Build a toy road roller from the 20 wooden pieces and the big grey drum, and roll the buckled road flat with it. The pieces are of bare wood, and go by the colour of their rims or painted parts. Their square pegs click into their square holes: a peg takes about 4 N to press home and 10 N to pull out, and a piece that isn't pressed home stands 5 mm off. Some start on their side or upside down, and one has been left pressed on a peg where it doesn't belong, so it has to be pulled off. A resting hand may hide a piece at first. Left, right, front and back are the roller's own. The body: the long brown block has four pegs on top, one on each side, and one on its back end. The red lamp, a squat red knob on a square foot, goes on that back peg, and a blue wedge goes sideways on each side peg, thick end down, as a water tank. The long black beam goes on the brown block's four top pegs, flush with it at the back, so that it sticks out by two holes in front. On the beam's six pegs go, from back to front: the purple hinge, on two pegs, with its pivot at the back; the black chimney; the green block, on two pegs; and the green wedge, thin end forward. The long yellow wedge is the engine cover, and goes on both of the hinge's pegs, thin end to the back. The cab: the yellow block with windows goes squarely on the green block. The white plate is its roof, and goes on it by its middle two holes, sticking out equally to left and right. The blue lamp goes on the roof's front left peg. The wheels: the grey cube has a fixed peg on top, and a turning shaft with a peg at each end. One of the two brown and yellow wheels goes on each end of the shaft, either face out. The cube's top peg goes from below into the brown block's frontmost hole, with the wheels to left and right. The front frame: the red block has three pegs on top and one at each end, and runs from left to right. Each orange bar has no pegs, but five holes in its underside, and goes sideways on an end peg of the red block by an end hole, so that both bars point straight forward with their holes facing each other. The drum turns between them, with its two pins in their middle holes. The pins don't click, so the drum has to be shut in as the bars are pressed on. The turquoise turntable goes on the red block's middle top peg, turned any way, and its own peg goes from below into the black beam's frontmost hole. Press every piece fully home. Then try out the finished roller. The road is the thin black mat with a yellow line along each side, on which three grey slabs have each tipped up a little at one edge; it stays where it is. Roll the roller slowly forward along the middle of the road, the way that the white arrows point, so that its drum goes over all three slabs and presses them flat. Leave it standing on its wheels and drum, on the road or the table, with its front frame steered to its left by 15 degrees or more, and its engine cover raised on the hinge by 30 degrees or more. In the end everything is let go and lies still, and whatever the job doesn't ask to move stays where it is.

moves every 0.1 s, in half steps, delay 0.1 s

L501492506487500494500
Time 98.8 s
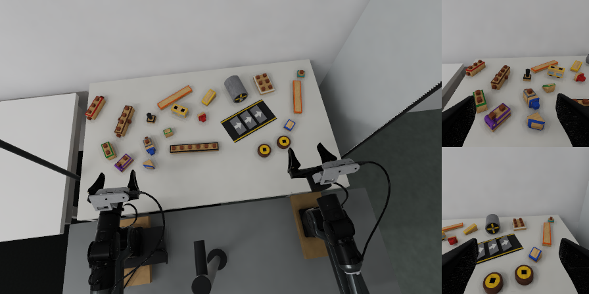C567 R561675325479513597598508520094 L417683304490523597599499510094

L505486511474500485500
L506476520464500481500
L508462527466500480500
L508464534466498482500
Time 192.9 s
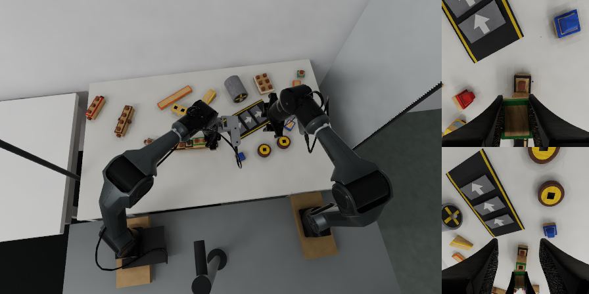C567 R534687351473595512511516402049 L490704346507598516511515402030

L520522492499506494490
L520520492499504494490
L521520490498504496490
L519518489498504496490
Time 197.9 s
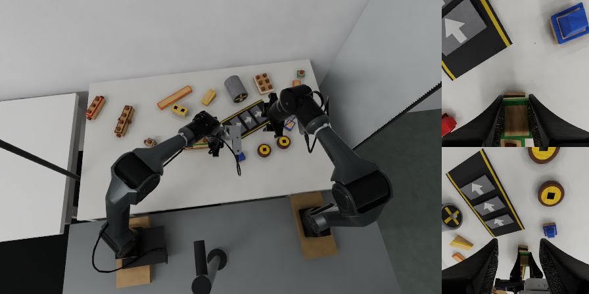C567 R534687351473595512511516402049 L492716345510598515507515401030

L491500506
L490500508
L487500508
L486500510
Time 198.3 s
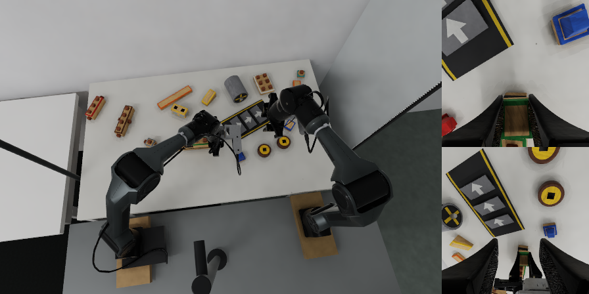C567 R534687351473595512511516402049 L493716346511598515507514401030

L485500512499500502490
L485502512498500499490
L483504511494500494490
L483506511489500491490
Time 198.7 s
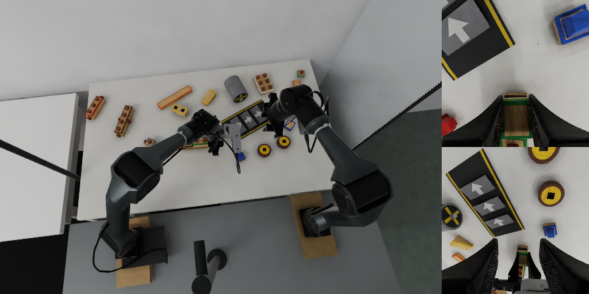C567 R534687351473595512511516402049 L492716346513598513508512401030

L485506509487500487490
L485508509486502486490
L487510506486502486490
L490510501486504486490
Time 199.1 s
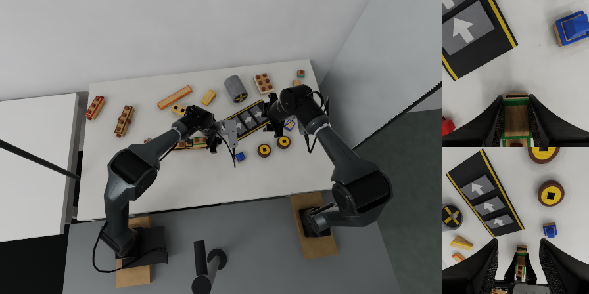C567 R534687351473595512511516402049 L492715348521597508510507401030

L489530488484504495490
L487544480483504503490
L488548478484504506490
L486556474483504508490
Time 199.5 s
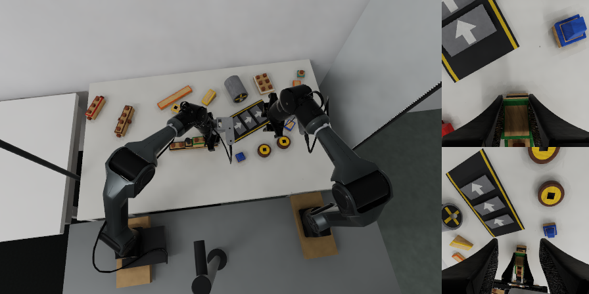C567 R534687351473595512511516402049 L491715348526596505509503400030

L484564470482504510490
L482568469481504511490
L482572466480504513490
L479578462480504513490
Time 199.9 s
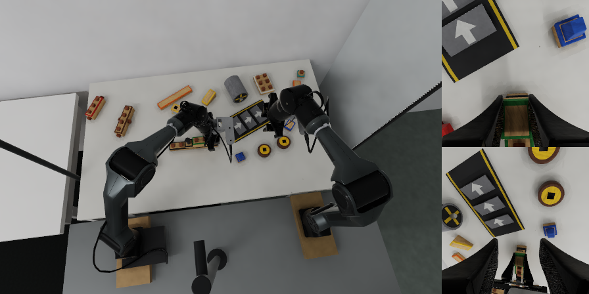C567 R534687351473595512511516402049 L491715348526596504509502400030

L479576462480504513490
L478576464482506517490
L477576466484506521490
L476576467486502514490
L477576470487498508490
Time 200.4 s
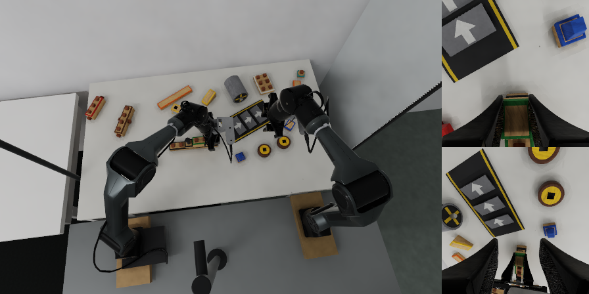C567 R534687351473595512511516402049 L491715348525597504509502400030

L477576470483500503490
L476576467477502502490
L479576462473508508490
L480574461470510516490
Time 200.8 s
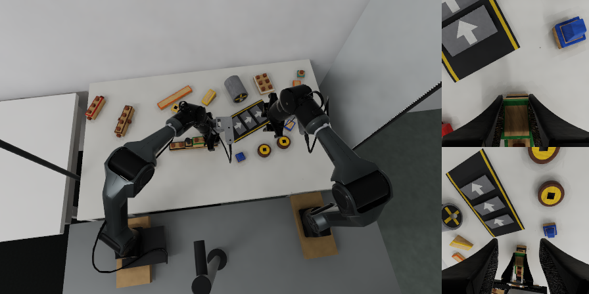C567 R534687351473595512511516402049 L491715348528596504510502401030

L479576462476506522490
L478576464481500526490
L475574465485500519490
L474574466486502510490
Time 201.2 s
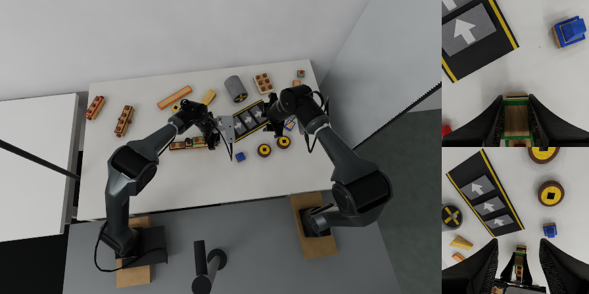C567 R534687351473595512511516402049 L492715348525597502510500401030

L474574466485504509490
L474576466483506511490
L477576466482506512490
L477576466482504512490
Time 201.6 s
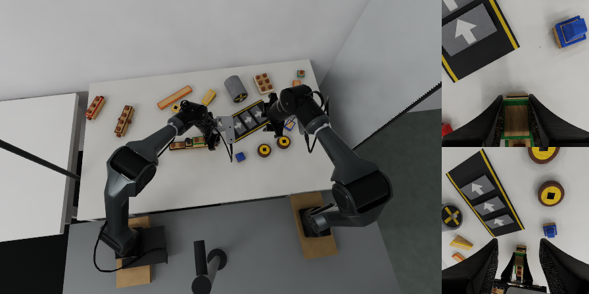C567 R534687351473595512511516402049 L491715348526597503510501400030

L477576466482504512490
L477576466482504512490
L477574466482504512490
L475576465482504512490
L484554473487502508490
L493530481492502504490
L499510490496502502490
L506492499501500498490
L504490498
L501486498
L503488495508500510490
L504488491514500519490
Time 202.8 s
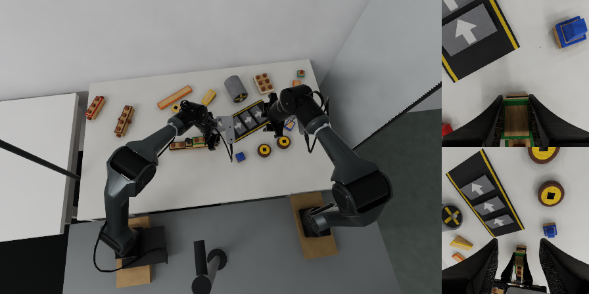C567 R534687351473595512511516402049 L492715348526597504510501401030

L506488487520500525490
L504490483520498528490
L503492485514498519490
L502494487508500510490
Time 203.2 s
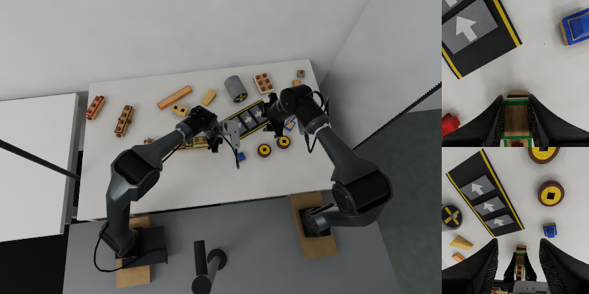C567 R534687351473595512511516402049 L492715348512598514510512401030

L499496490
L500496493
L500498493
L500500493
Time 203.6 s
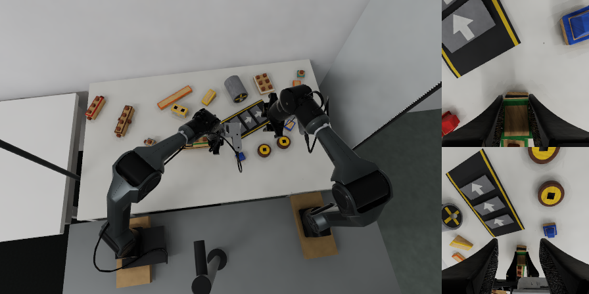C567 R534687351473595512511516402049 L492716347510598515510514402030

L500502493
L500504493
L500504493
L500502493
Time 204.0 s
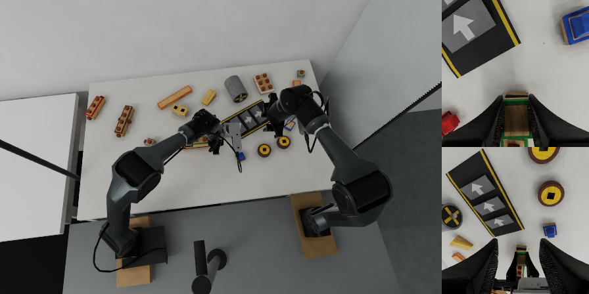C567 R534687351473595512511516402049 L492716347510598516510515402030

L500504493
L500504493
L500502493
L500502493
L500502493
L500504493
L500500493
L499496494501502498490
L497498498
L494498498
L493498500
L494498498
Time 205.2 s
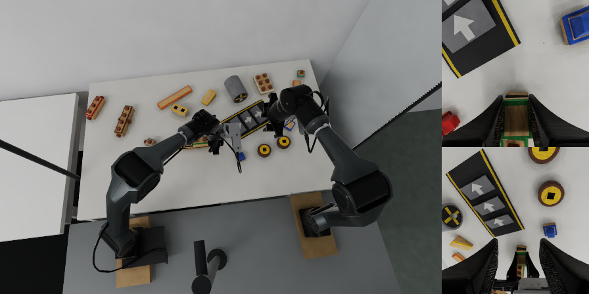C567 R534687351473595512511516402049 L492716347511598516510515402030

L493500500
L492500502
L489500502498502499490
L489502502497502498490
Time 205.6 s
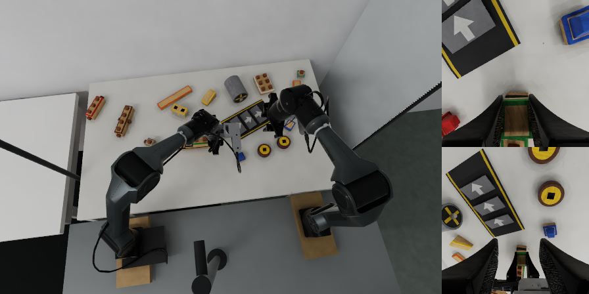C567 R534687351473595512511516402049 L492716347511598516510515402030

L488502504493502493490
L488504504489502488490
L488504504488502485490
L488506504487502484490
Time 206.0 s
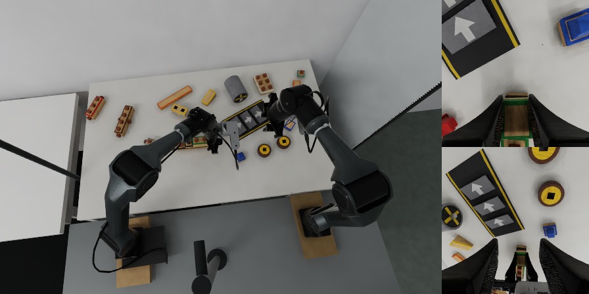C567 R534687351473595512511516402049 L492716347517598512511510401030

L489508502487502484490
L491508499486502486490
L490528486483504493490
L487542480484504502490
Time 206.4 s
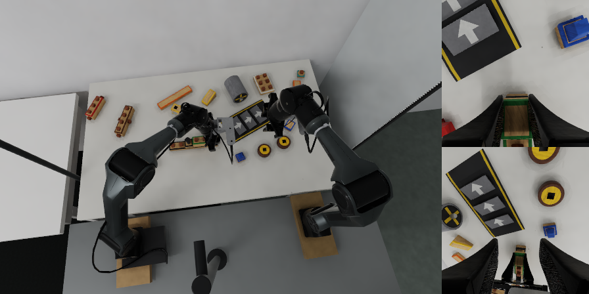C567 R534687351473595512511516402049 L491715348526596507511504401030

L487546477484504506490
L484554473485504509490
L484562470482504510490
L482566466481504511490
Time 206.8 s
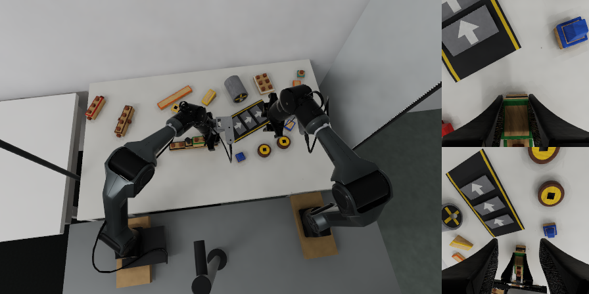C567 R534687351473595512511516402049 L491715349528596505511503401030

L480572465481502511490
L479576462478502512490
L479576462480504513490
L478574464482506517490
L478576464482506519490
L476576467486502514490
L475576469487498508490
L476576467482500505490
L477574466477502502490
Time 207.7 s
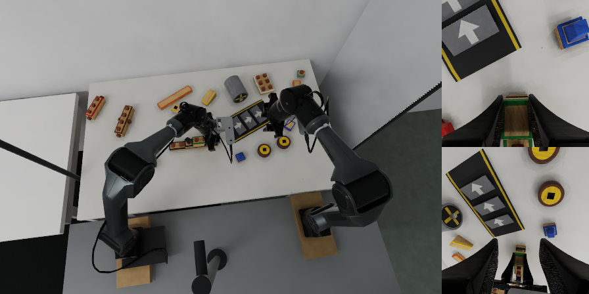C567 R534687351473595512511516402049 L491715349528596507512504401030

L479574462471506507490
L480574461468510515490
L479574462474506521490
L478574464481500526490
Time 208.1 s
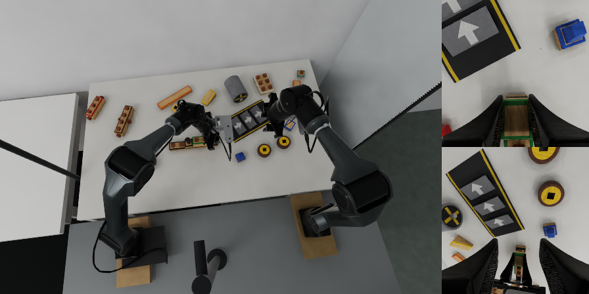C567 R534687351473595512511516402049 L491715349529596502511499401030

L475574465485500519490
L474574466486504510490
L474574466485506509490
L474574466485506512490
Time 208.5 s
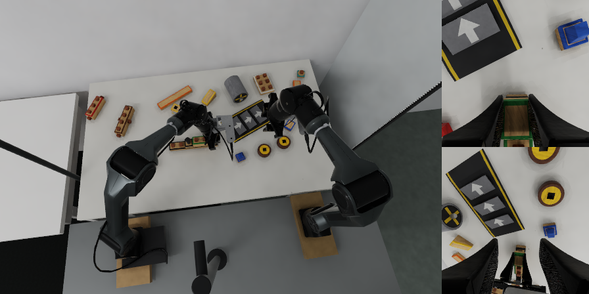C567 R534687351473595512511516402049 L492715349527596504512500401030

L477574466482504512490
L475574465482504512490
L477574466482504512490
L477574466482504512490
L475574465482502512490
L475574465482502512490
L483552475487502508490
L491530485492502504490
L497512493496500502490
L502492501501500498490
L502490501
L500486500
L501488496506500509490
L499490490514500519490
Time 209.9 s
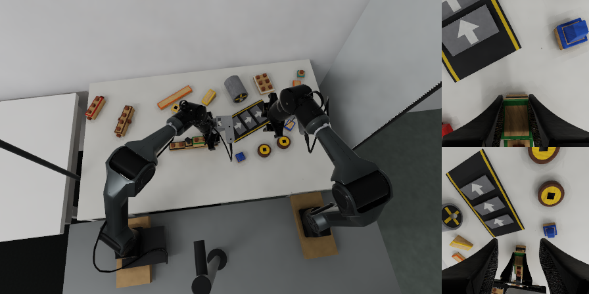C567 R534687351473595512511516402049 L491715349527596505512502401030

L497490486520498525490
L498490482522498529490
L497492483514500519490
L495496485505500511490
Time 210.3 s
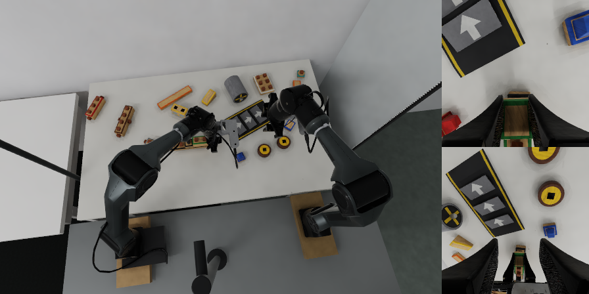C567 R534687351473595512511516402049 L491715348513598516512514402030

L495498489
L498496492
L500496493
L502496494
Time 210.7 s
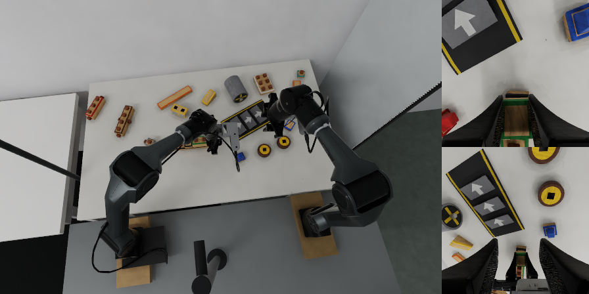C567 R534687351473595512511516402049 L491716348512598516512514402030

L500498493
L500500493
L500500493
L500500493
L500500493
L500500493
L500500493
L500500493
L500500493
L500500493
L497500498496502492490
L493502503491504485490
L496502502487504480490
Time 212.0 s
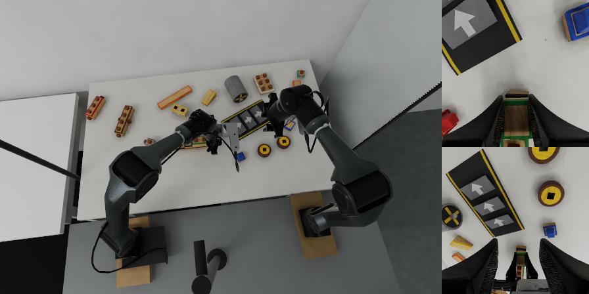C567 R534687351473595512511516402049 L491716348514598515511514402030

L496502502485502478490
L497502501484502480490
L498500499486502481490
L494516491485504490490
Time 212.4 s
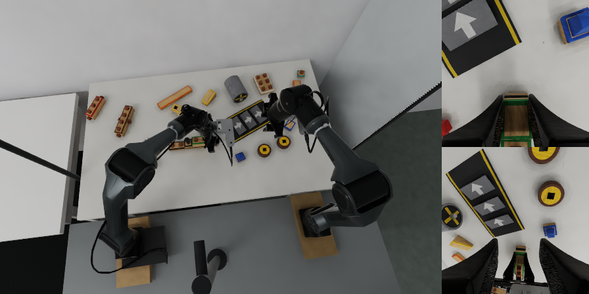C567 R534687351473595512511516402049 L490717348526596507512504401030

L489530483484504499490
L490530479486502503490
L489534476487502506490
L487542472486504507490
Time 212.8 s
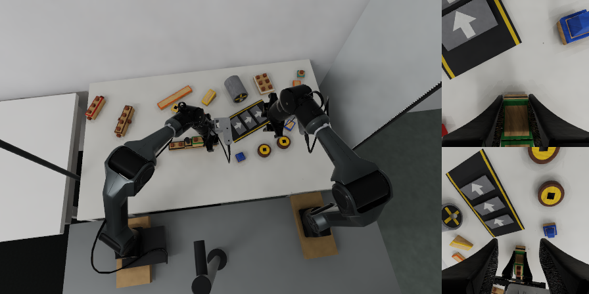C567 R534687351473595512511516402049 L490718348528596505512501401030

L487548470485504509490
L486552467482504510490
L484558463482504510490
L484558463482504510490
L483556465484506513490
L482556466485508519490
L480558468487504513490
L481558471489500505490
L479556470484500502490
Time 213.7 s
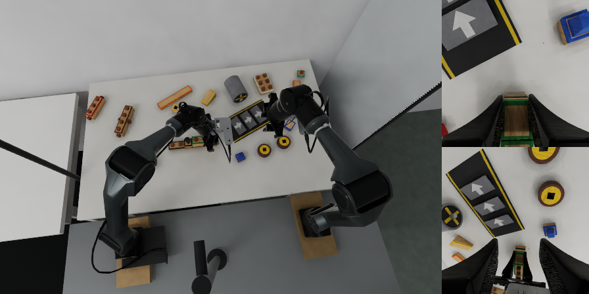C567 R534687351473595512511516402049 L490718348528596505512501401030

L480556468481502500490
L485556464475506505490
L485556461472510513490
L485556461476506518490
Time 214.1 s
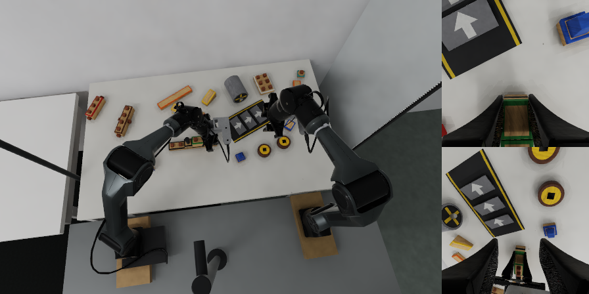C567 R534687351473595512511516402049 L490718348531595504512500401030

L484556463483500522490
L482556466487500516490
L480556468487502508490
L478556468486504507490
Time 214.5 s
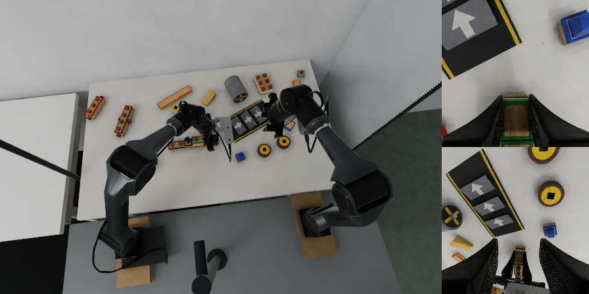C567 R534687351473595512511516402049 L490718348527596503512500401030

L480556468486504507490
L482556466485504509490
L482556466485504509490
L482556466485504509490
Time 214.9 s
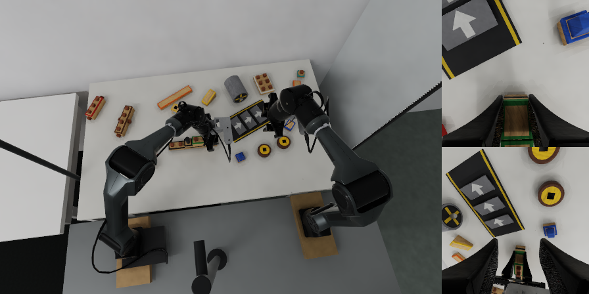C567 R534687351473595512511516402049 L490718348528596504512500401030

L482556466485504509490
L482556466485504509490
L482556466485504509490
L487540477488502507490
L493524486493502503490
L497508493497500501490
L502494501501500498490
L502496501
hold
L500498500501500498519
L502498501501500498519
L502498501501500498516
L502490497
L504486498
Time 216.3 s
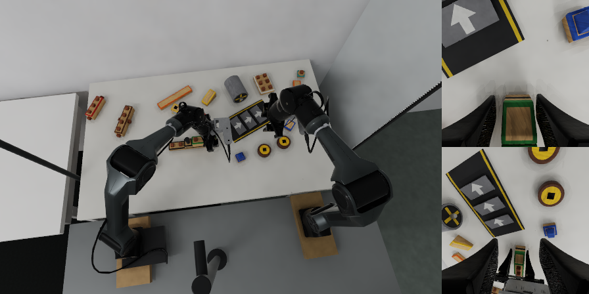C567 R534687351473595512511516402049 L490720349528596504513500401048

L504486498
L504486498
R495514497502492489500 L497458498
R489528491504484479500 L491432496
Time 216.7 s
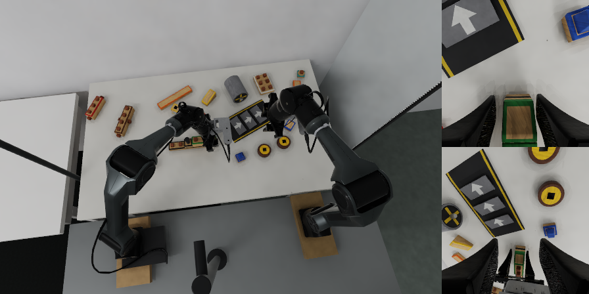C567 R534687351473596512511516402049 L490719349528596504512501401048

R489530491505482477500 L488432497
R489530491505482477500 L468436505500488500500
R490530493508482477500 L451442513502478501500
R491528496509482475500 L439446517502472501500
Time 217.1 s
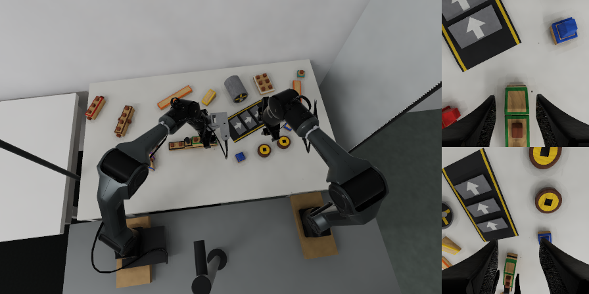C567 R532691349483598512523515404049 L487708349529596505514501401048

R488528497510480473500 L429452513502466501500
R488528497510478473500 L424458510500464500500
R492524497511480476500 L434468509500468500500
R489522498514478476500 L432470508502466501500
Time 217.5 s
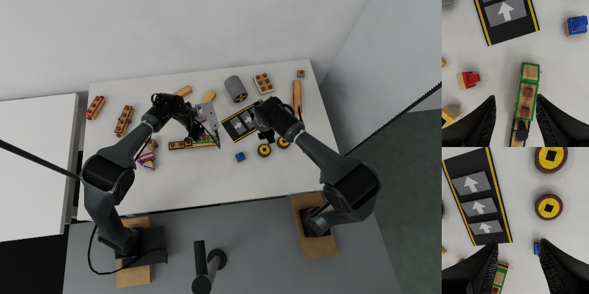C567 R529695348494599514536515408049 L476699352528595512532503405048

R488520499515476474500 L426470506502464501500
R490516501514480476500 L437476504502468501500
R487514501515476477500 L435476505503468499500
R484514502517474475500 L428476503503464499500
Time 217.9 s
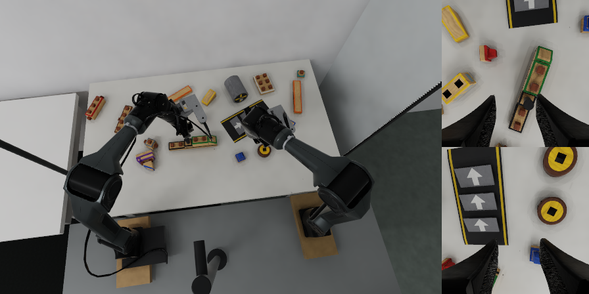C567 R525699347504598520550516415049 L464692352525595519550504414048

R489510502517478478500 L440482504502470501500
R484508502517476478500 L436482503503466499500
R478506500521472475500 L430482501503462499500
R486504503519476479500 L442488500503470499500
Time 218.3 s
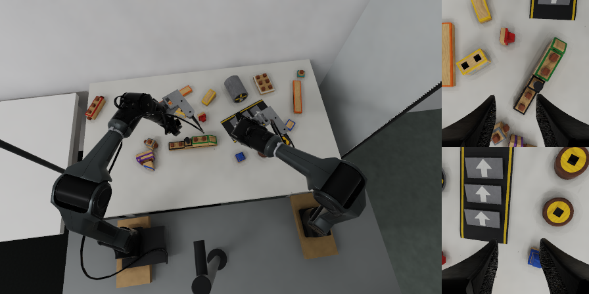C567 R521700346509596527561516422049 L455688351523594524563505423048

R482502502519474479508 L437486501504466501500
R476502501522470478508 L429486499506462499500
R482500502519476479500 L444492501506470499500
R476498501522472478505 L438488500507466500500
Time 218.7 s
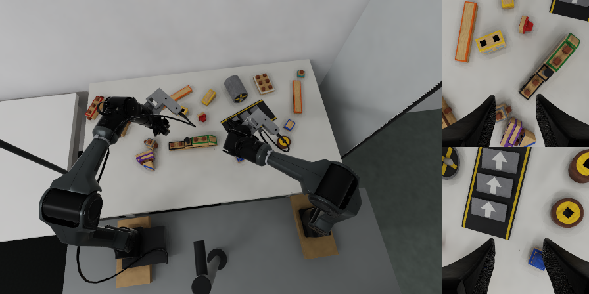C567 R516702344513593536573516433056 L444684349519594530577505436048

R472496498524470478505 L430488497507462500500
R480494501521476483500 L445494500506470499500
R472492498524472482506 L439492498507466500500
R463490497525468480506 L432490494507462500500
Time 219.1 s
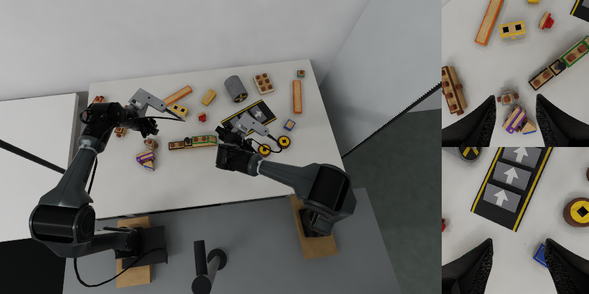C567 R510703343513589545583515446062 L435680346514592535587506451048

R476488501523474484500 L446496498507470500500
R462486496524472485505 L441496495507468500500
R452486492527468484505 L435496490508464498500
R437484487528462483508 L427494483510458499500
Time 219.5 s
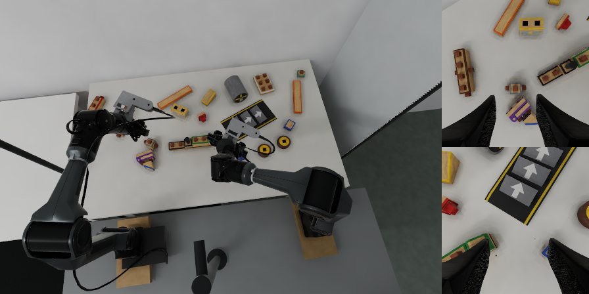C567 R503704340510584553591514461069 L427677342509591541594506467048

R426482485530460484506 L424492481510456499500
R442478493527470489500 L442498493507466500500
R441474495527472492505 L447500494507470500500
R433470492526472493505 L446502491507468500500
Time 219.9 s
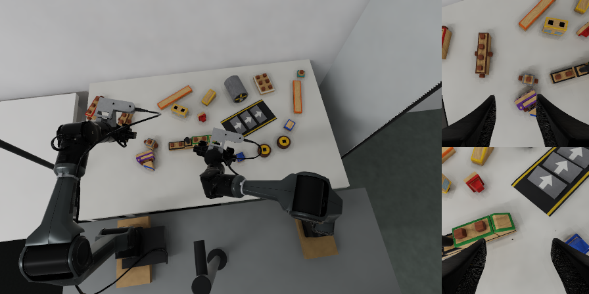C567 R492706336504579562598510481077 L417674336502589546599505488048

R432470491526472493500 L449502490509470501500
R428468489528472494500 L448502492509468501500
R424468488528472494500 L448502492509470501500
R420466488528472494500 L447504489509468501500
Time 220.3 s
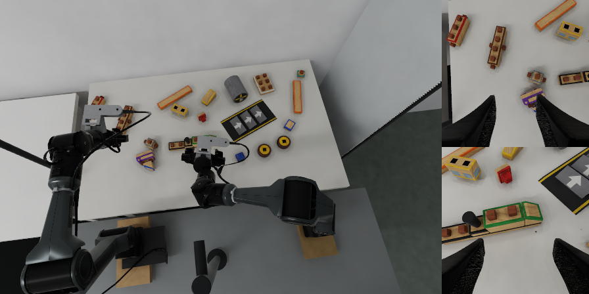C567 R478707332495573568600509498080 L410672330495587550600503507048

R415466487527474496500 L447504489509468501500
R414464489526476498500 L448504487509468501500
R415462492527476499500 L448504487509470501500
R442460497524484499500 L458506499505478503500
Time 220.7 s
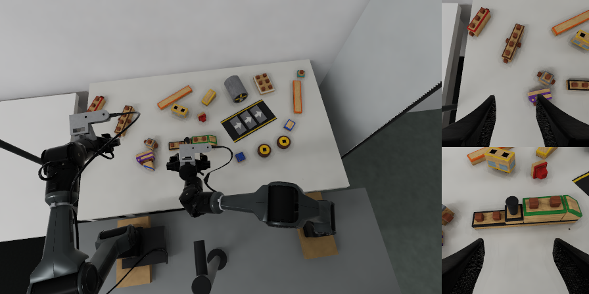C567 R466709328488570571599507510080 L405671325488585552598500522048

R440458501523486501500 L471508512502488504500
R430458504522486503500 L477510521499494504500
R418456504525486502500 L480512523
R415458501525484502500 L480512523
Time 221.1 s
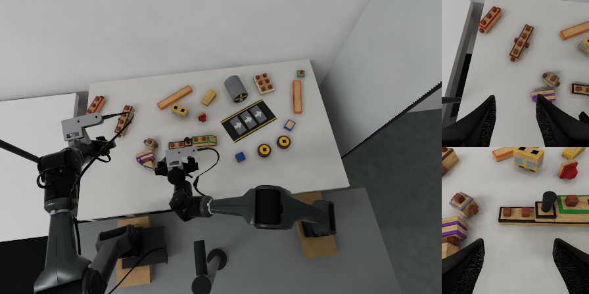C567 R454711327482567572598506518080 L403671322485584553596499528048

R415458499527486503500 L482512524
R434452502525490502500 L484512521
R440448504527490503500 L490508515
R447444504527492503500 L494502508
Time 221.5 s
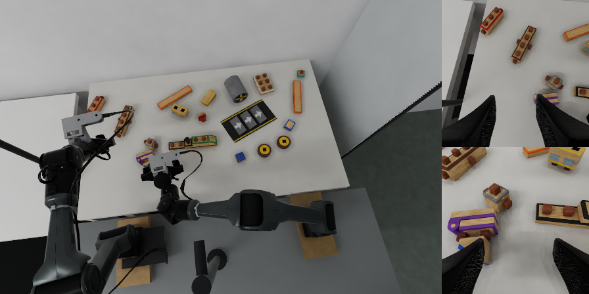C567 R440716325476564573596504527080 L401672324484584552596501529048

R450444503526492505500 L498498503
R465444503522494503500
R472448503522494503500
R478452505521496502500
